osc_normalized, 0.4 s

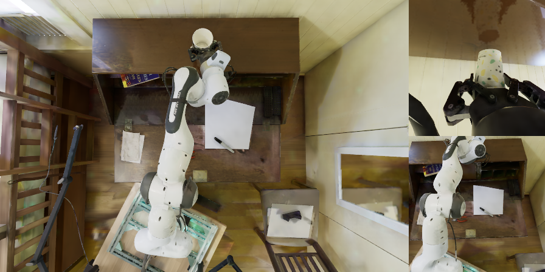R 882 257 345, 66 56 -49, -65 76 -1, 79. Camera 470 34 1458, 3 2 -100, 45 -89 0

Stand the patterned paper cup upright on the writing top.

[0.001, 0.003, 0.002, -0.006, 0.003, 0.000, -0.87]
